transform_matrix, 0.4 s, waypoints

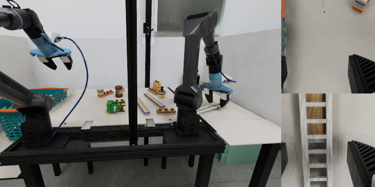R 177 -536 36, 9 -27 -96, -94 -33 0, 59. L 218 272 235, 66 -7 -75, -9 -100 1, 59. Camera -494 -54 318, 95 -8 -31, -9 -100 0
right matrix: 0.321 -0.942 0.094 0.177 -0.904 -0.335 -0.267 -0.536 0.283 0.001 -0.959 0.036; gripper: 0.059
left matrix: 0.744 -0.094 0.661 0.218 -0.064 -0.996 -0.070 0.272 0.665 0.009 -0.747 0.235; gripper: 0.059

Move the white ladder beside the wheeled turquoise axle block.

right matrix: 0.332 -0.939 0.094 0.176 -0.903 -0.345 -0.257 -0.531 0.274 0.001 -0.962 0.023; gripper: 0.060
left matrix: 0.744 -0.095 0.661 0.218 -0.065 -0.995 -0.070 0.272 0.665 0.010 -0.747 0.235; gripper: 0.060
